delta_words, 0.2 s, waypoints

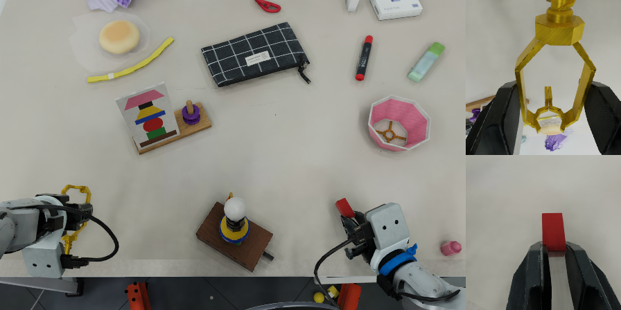R 202 619 181, -34 51 79, 92 0 40, 17. L -263 591 188, 2 91 42, -100 -1 7, 46. Camera 671, 0 90 44, 100 0 0

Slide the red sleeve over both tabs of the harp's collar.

R left 3 up 2 away 1 tipaway 1 ccw 2 tipleft 1 close 17 L left 1 tipaway 0 close 46
